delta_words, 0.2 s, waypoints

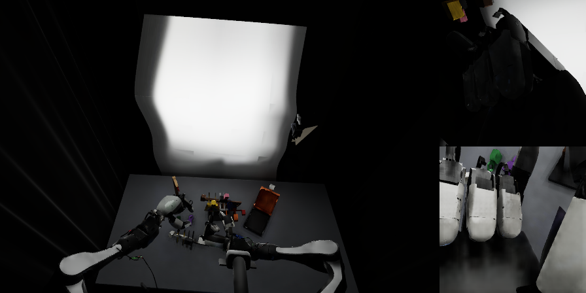R 15 1012 495, -2 20 98, 89 -44 11, 32, tips 31 104 75, 33 46 80, 25 75 10, 40 75 -2, 55 74 -17. L -100 949 461, 96 26 -13, 19 -20 96, 38, tips 34 -105 71, 35 -42 73, 16 -73 11, 30 -72 -4, 44 -72 -18. Camera 1166, 2 73 68, 100 -3 0

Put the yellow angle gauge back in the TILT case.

R left 8 up 18 near 5 tipaway 7 cw 7 tipleft 12 open 6t500499500i500500500 L right 0 tipaway 0 open 5t500501500i500499500
